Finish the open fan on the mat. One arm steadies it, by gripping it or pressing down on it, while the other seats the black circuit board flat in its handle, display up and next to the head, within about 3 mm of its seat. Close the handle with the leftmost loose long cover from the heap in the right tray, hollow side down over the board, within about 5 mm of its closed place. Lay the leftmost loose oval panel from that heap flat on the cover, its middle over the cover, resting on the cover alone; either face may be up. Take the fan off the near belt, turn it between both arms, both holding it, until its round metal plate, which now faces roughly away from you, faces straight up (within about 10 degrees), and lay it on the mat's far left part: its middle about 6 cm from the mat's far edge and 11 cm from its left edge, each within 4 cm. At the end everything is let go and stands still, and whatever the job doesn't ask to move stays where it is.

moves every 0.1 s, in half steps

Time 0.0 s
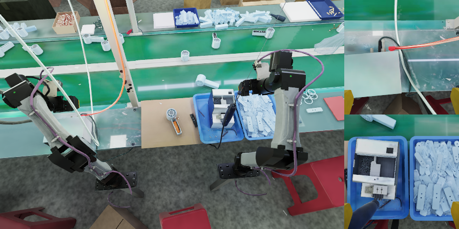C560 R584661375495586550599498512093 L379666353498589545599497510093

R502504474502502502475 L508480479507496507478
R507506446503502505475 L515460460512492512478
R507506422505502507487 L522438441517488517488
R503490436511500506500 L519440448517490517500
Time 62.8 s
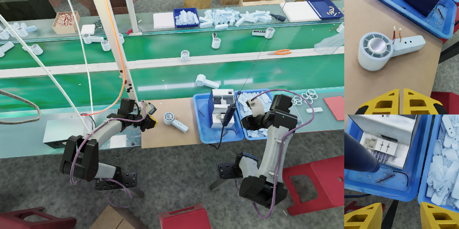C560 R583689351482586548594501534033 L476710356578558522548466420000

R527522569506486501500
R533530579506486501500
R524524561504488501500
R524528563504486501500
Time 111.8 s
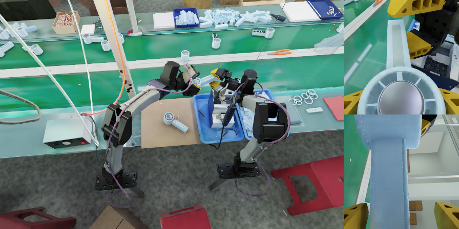C560 R542680407409504542499400507061 L527681397583543535541496409059

R500492502509502497500 L496480497
R500490502511502498500 L496472499501496496490
R500490502511502498500 L496472499501496496490
R519490493511502498500 L496472499503496496490
R541488483511502498500 L496474499
R557488473511500498500 L496474499
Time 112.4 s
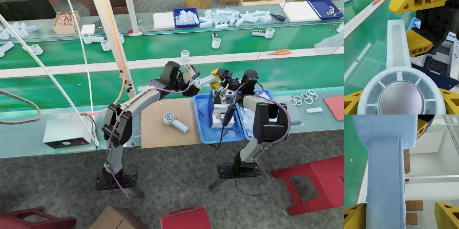C560 R544680407410504543499400507061 L527682397583543535541495409059

R571488463509500497500 L496474499
R548494470507498497500 L470492499502492498490
R522502475 L442514496500488502490
R503512482 L422532493499484504490
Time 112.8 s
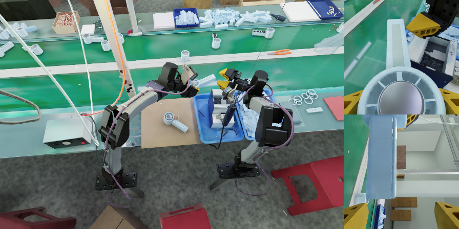C560 R552677404410503545498400502061 L523682394582545535543493410058

R500518486 L436526507502486500490
R500518488 L437524516506484499490
R502516490 L435526511509486497490
R501512492 L425534502508484499490
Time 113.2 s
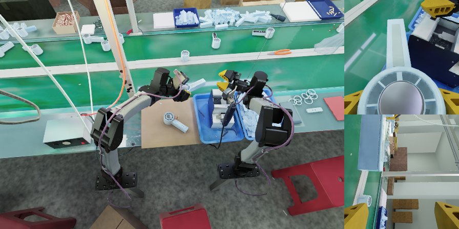C560 R552678403410503543498400503061 L512689392578549540549492413058

R501506496 L442518506510488500490
R501504496 L444516509512488498490
L440518506512488498490
L425534500510486500490
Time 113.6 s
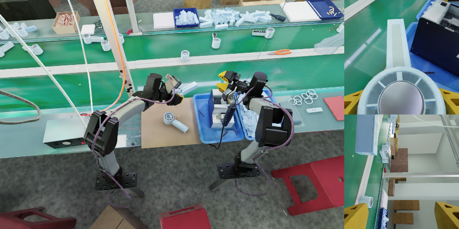C560 R552679403409504542498400504061 L503694390575550544555492417058

L440524506510488500490
L442524506512488500490
L439524504514488500490
L426534496512486502490
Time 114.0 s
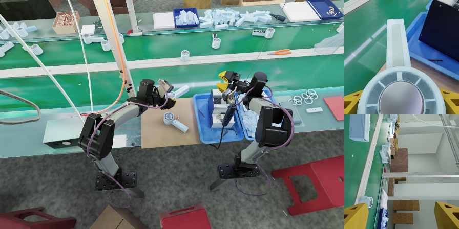C560 R552679402409504542498400504061 L495699389572551548559491420058

L441524502512488502490
L440524504514488502490
L439528500514488502490
L424538493512486504490
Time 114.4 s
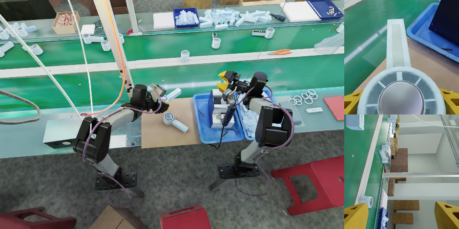C560 R552679402410504542498400504061 L483706386567552553566492425058

L441528500512490504490
L441526500513490504490
L440528498515490505490
L425540489513486506490
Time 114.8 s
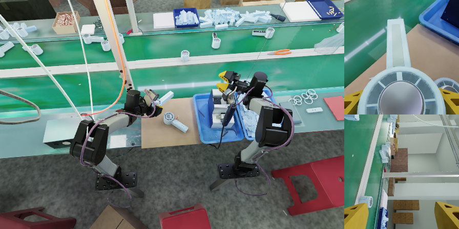C560 R552679402410504542498400504061 L474712384562553558571493430058

L440530496511490506490
L460540507512494504490
L475552516514498502490
L481570517512500502490
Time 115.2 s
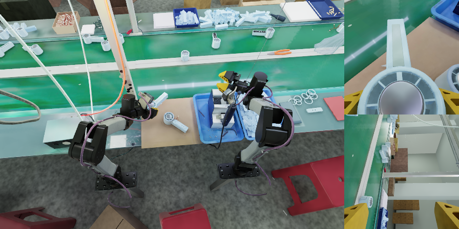C560 R552679402410504542498400504061 L468716384559552562575495434058

L482592513506502503490
L488576508506504503490
L493550505508504501490
L497532504510504500490
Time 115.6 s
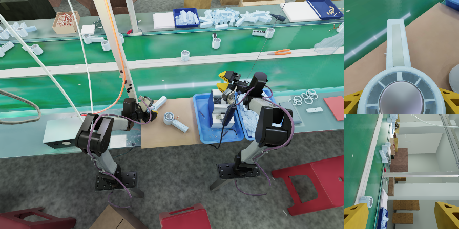C560 R552679402410504542498400504061 L466725385557553562575495435058

L498534502508504501490
L496536497504504501490
L495536493
L495532491
